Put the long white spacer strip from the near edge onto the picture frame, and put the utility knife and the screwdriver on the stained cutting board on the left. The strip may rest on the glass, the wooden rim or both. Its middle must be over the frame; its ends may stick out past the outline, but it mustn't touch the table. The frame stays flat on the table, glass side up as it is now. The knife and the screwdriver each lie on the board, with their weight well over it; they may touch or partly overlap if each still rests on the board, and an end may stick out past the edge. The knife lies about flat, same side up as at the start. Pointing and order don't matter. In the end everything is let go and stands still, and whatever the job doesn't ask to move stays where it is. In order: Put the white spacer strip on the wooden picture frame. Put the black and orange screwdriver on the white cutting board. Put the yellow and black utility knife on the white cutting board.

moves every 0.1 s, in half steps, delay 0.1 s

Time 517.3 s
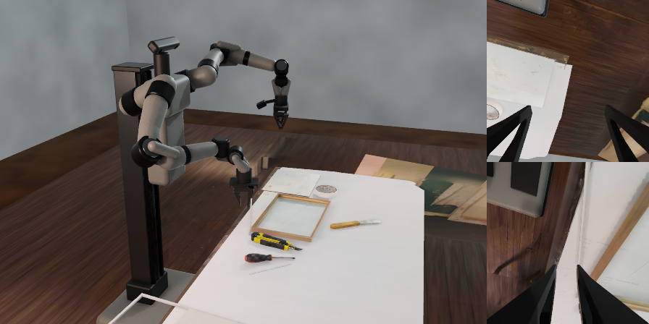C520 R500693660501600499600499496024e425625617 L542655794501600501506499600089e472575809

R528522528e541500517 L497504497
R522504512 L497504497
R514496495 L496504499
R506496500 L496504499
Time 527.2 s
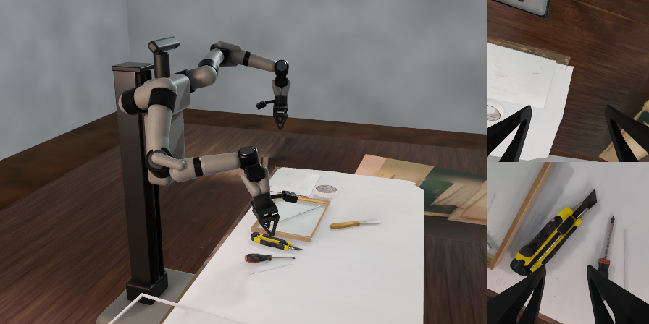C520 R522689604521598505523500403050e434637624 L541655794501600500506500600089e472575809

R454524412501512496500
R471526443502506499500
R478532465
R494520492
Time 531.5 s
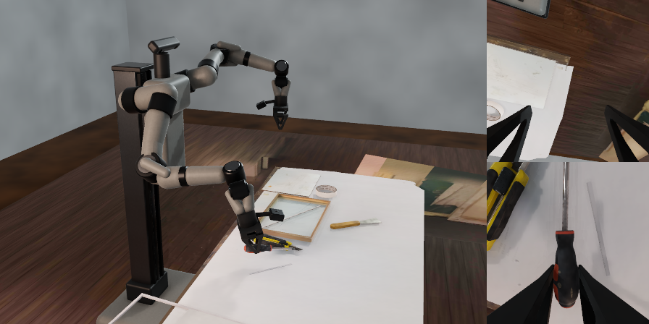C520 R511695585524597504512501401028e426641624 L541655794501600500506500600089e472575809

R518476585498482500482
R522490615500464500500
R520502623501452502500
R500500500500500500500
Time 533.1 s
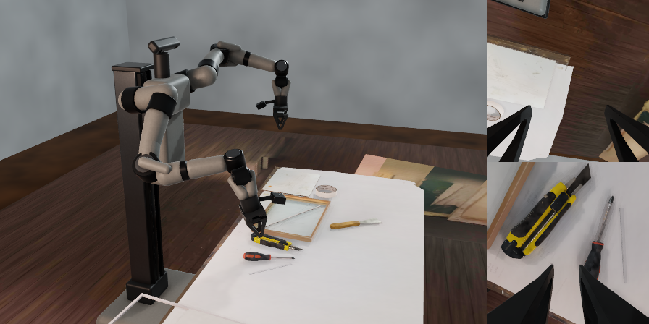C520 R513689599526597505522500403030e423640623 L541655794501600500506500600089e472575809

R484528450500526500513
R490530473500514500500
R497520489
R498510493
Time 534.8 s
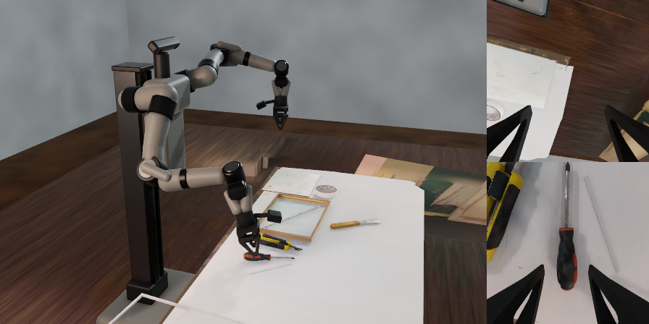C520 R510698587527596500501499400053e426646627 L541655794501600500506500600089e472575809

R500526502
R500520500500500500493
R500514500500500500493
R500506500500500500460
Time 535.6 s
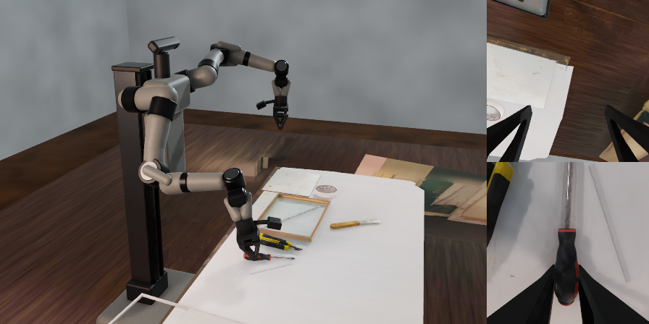C520 R510703587527596500501499400026e426648630 L541655794501600500506500600089e472575809

R500500500502500500474
R500488500
R500476500
R501458504
R502442500
R510452501
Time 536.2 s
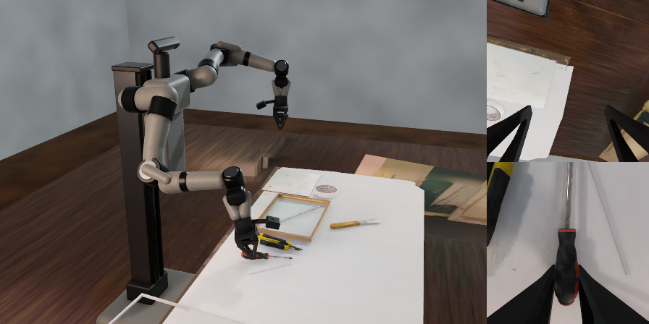C520 R508700587525597501499501400026e426647628 L541655794501600500506500600089e472575809

R508474500
R502494507
R502496509
R502496507
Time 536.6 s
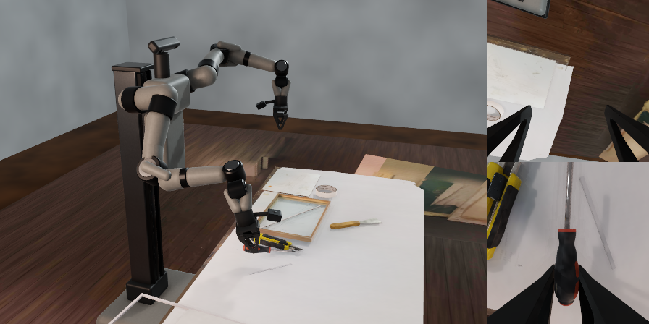C520 R510695586527596499499499400026e426645627 L541655794501600500506500600089e472575809

R502496507
R502496507
R501498504
hold
hold
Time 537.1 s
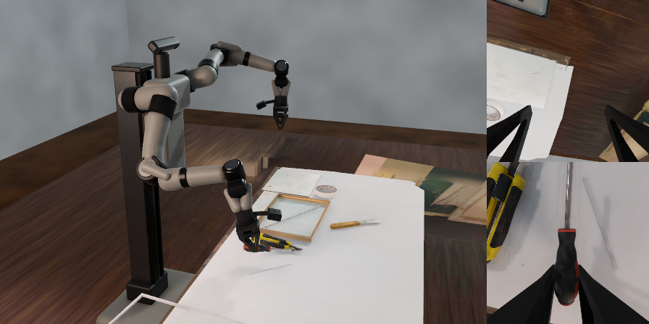C520 R510695587527596500500500400026e426644626 L541655794501600500506500600089e472575809

hold
R502486509
R504474517
R512470550498484500490
R520470575498468500490
R520482590500448500490
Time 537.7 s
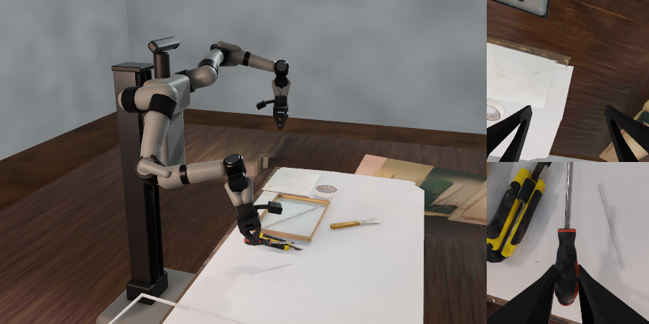C520 R511691595526597502507500400026e424643625 L541655794501600500506500600089e472575809

R516492584498436500490
R513496578496432499490
R511502579500432500490
R510504581500432500490
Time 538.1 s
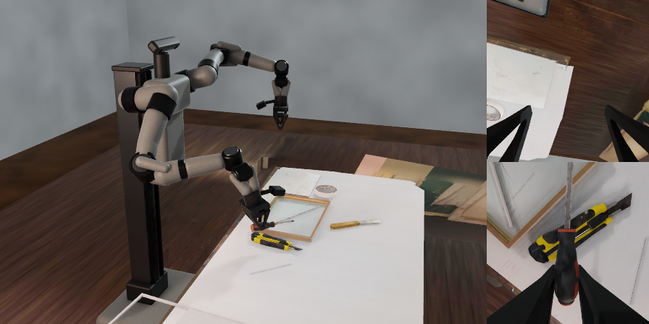C520 R515689611524596511545499411026e421640622 L541655794501600500506500600089e472575809

R514498582498430500490
R520496600500442500490e521474491
R529488606499456498490e536476497
R535486612497476495490
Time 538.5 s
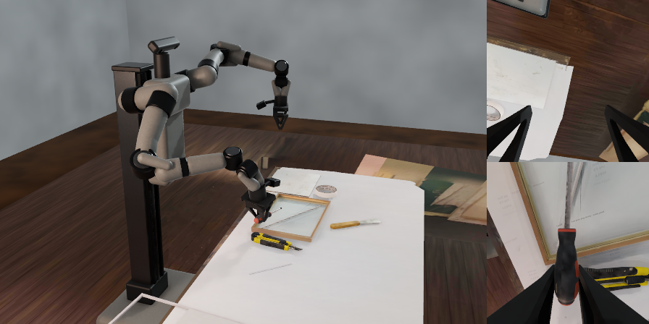C520 R516691634512597523583503444026e422636620 L541655794501600500506500600089e472575809

R539488615498494493490
R542486628500500494490
R542486628500498494490
R545484623498500493490
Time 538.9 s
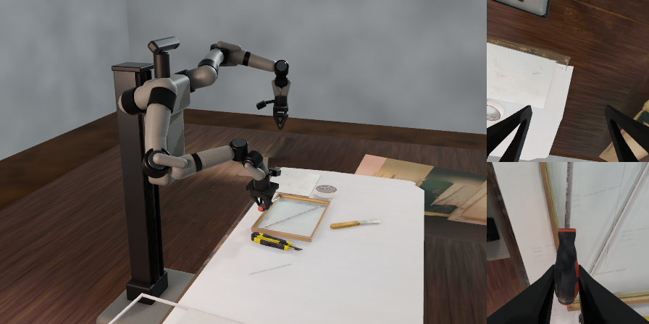C520 R520691659510597524587503450026e432637625 L541655794501600500506500600089e472575809

R544488619498502493490e575502552
R541490624e575502560
R540486626
R539488630
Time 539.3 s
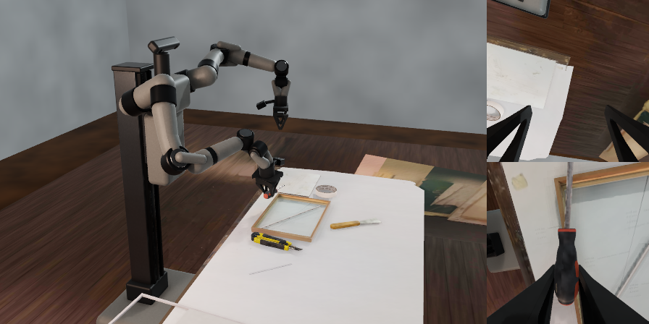C520 R525691684511597524586502450026e446639636 L541655794501600500506500600089e472575809

R542488628
R541488630
R539486632
R536488633
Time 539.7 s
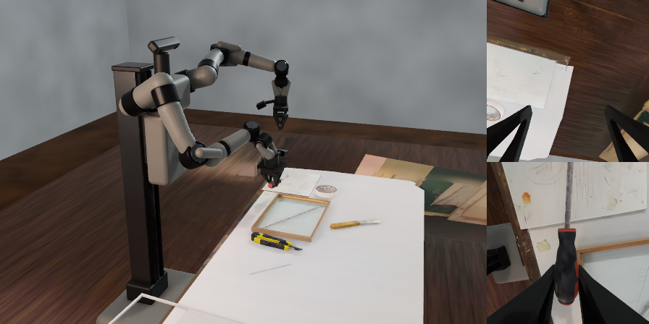C520 R531691710511597524586502450026e458640654 L541655794501600500506500600089e472575809

R536490635
R531502636
R529506635
R523518613
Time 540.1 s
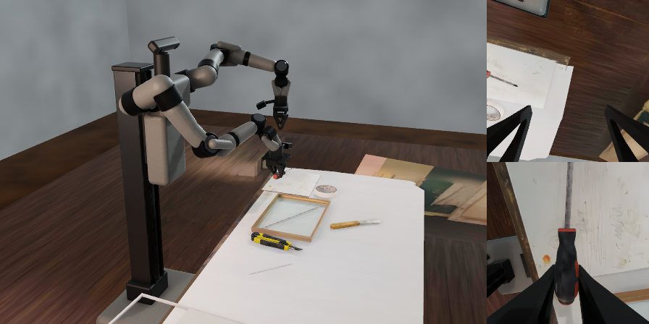C520 R536691731512597523586501449026e466638674 L541655794501600500506500600089e472575809

R520524590
R513532547
R506534516
R507522504
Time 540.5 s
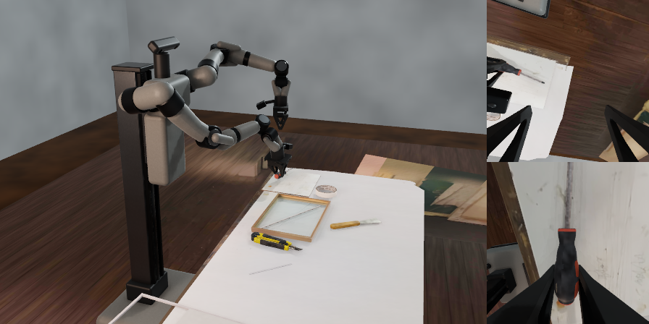C520 R539699749512596523587501450026e467636692 L541655794501600500506500600089e472575809

R507520498
R508506502499500498518
R510498502499500498518
R508498500500500498517
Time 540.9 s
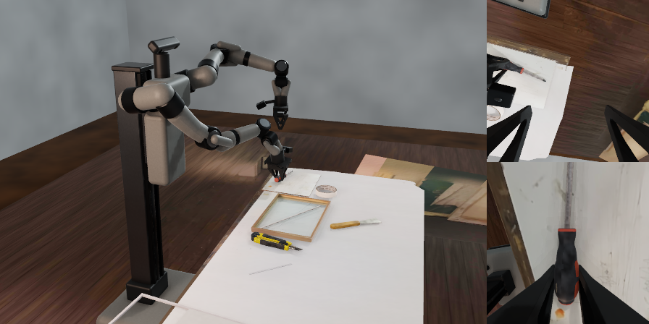C520 R539702749512597523587501450033e467637693 L541655794501600500506500600089e472575809

R508498500
R507498498
R505498497
R505500497
hold
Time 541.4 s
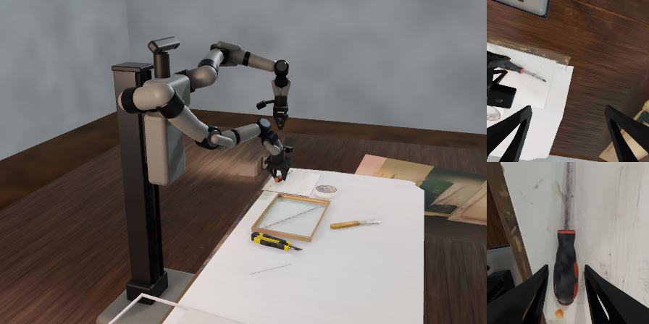C520 R539702749512596523587501450043e467636693 L541655794501600500506500600089e472575809

hold
hold
hold
R500482500
R500464502
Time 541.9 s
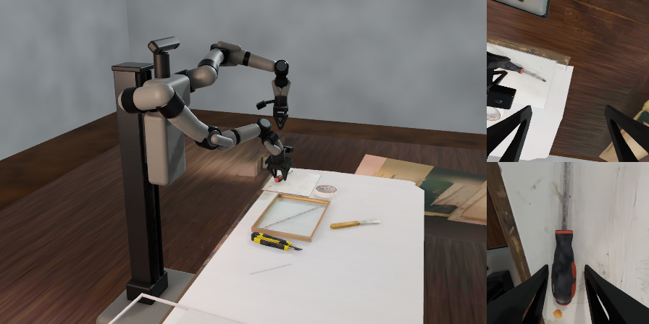C520 R540702749513596523586501450043e467636693 L541655794501600500506500600089e472575809

R497448487
R497444470
R488464425493488502500
R481482390490476506500
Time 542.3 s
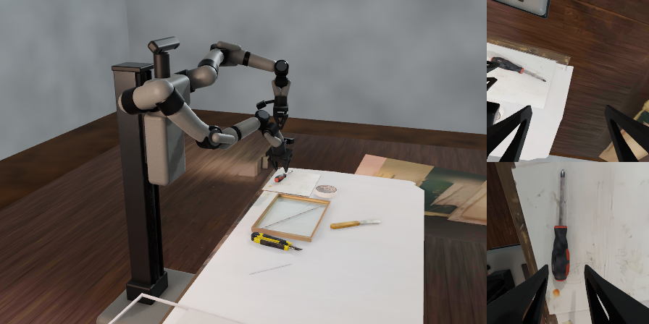C520 R540691746514596524587500451043e468635686 L541655794501600500506500600089e472575809

R482496359484468506506
R484502353482462506506
R479504356482458506506
R479504356482456506500
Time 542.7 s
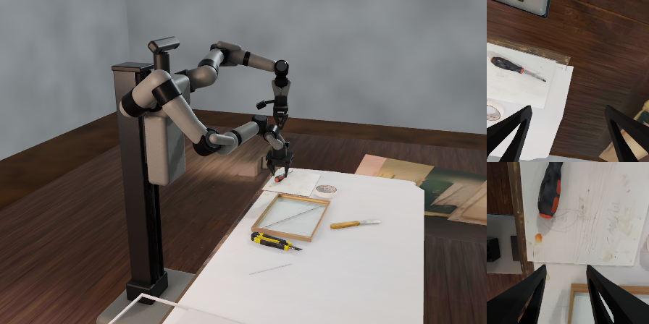C520 R537689725507598520595499470048e468633665 L541655794501600500506500600089e472575809

R477506356480452505505
R479502356479450503500e468438399
R481500357479450501505e464430408
R485496356478450497500
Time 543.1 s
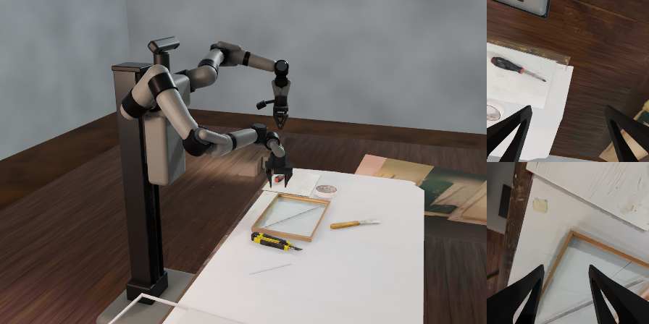C520 R533690695500600507599499510054e461623641 L541655794501600500506500600089e472575809

R483498357478450497505
R480502361481450495500
R480500359481452493506
R483498357482452491500
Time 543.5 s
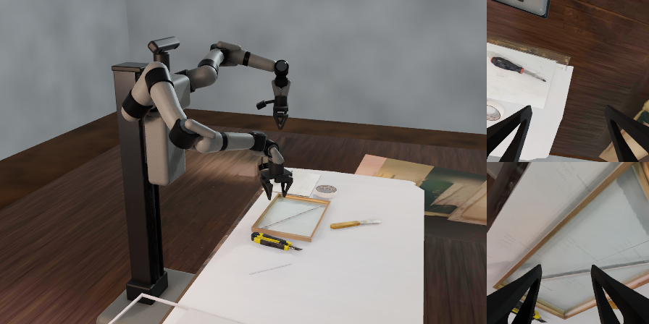C520 R530690668504600495588499547060e452612628 L541655794501600500506500600089e472575809

R485498356484456490505
R486498354486460490500
R482502351485466492500
R488498354488468491500
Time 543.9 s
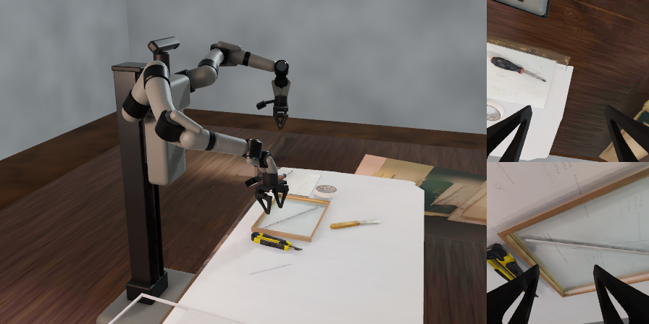C520 R527691646513599489569499572065e444605620 L541655794501600500506500600089e472575809

R487504371494478492500
R485512381495488495500e481508487
R490520419e491520494
R487534455
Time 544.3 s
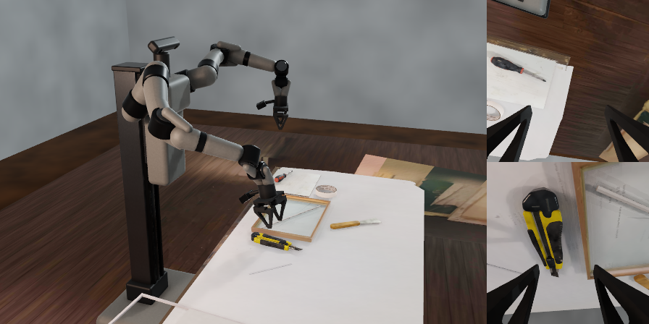C520 R526690617523596486555499584065e439602617 L541655794501600500506500600089e472575809

R487528486
R496510501
R505498505
R506496501
